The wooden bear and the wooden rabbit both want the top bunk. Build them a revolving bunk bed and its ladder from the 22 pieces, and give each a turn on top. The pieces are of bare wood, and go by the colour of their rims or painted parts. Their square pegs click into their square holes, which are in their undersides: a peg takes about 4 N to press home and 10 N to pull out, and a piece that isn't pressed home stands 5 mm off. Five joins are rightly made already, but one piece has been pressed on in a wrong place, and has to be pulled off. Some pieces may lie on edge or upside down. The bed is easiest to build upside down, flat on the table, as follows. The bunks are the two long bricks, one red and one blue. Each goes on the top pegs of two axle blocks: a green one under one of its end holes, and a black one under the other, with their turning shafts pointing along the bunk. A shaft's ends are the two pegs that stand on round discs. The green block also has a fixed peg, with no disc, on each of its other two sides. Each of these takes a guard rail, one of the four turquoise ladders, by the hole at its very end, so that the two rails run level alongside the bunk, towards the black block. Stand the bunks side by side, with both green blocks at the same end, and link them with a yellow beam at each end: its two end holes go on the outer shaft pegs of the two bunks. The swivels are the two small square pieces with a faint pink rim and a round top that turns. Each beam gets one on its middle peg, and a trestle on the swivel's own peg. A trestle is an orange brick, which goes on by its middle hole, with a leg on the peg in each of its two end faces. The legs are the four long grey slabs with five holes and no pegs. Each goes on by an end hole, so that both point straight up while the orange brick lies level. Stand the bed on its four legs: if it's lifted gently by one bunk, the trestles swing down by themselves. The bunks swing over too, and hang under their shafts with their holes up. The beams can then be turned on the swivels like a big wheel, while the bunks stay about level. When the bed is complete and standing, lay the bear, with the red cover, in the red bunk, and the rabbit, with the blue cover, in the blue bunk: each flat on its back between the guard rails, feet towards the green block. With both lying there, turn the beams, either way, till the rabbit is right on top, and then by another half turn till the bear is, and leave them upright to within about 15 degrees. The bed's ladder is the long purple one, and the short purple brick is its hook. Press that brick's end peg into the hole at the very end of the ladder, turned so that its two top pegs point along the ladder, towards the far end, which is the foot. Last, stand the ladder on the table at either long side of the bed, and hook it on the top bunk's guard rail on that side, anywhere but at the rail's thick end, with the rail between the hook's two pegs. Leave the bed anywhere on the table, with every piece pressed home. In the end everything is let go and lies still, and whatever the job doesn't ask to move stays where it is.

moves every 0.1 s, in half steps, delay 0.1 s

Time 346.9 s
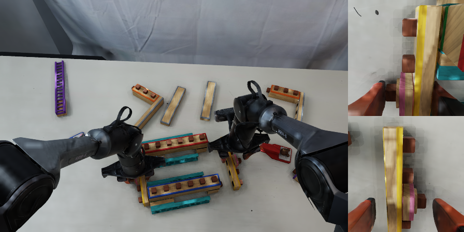C556 R545682335501600494599500515055 L476688321502600499598498519042

R504526490
R503524488
R503522488
R504520490
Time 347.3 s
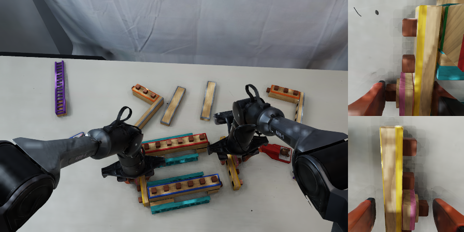C556 R545685335501600494599500515055 L476688321502600499598498519042

R504518490
R504514490
R503510488
R502506490
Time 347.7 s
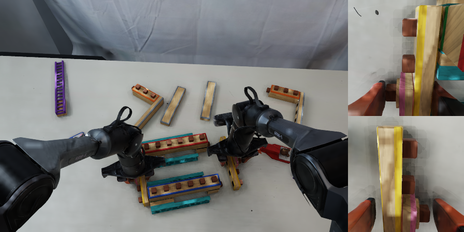C556 R545687335501600494599500515055 L476688321502600499598498519042

R502504490
R502504490496500498460
R504504490496500498460
R504504490496500498460
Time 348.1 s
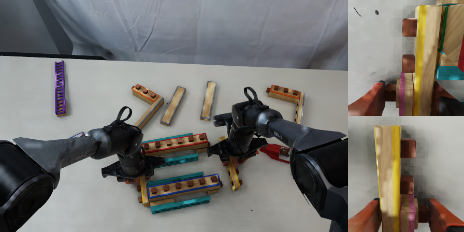C556 R545687335501600494599500516042 L476688321502600499598498519042

R502504490498500498460
R502504490498502500460
R502504490
R502504490
R504504492
R504504492
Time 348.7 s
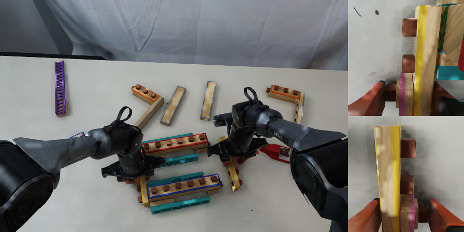C556 R545687335501600494599500516042 L476688321502600499598498519042

R502504492
R502504494
R502504496
R502504496
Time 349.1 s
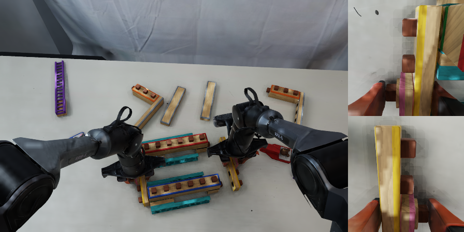C556 R545687335501600494599500516042 L476688321502600499598498519042

R498504498502500500490
R494504500506500502490
R486504501510498502490
R480502501512498501490
R476502503512498501490
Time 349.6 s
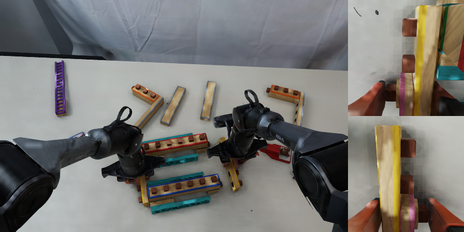C556 R544687334501600498599499517042 L476688321502600499598498519042

R472502503510500502490
R476502505508500504490
R474502507506500504490
R474500509506498504490
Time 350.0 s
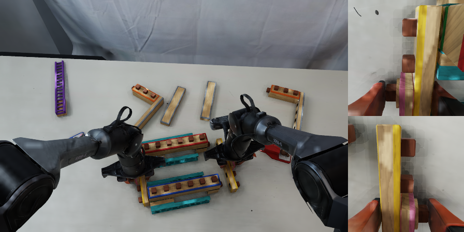C556 R542687334501600501598498518042 L476688321502600499598498519042

R476500509
R478498511
R478498511
R480498511
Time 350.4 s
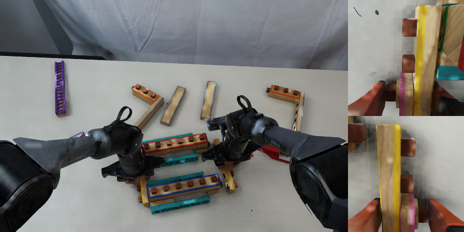C556 R540687333501600502598499519042 L476688321502600499598498519042

R483498513
R485498513
R487498513
R487498513
R487498513
R487498513
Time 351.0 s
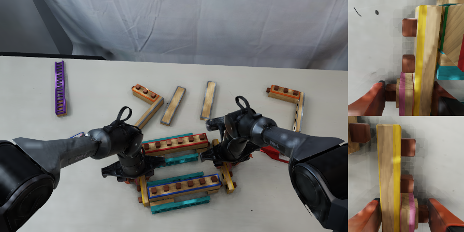C556 R539687333501600502598499519042 L476688321502600499598498519042

R491498512
R496498510
R498498508
R498498508
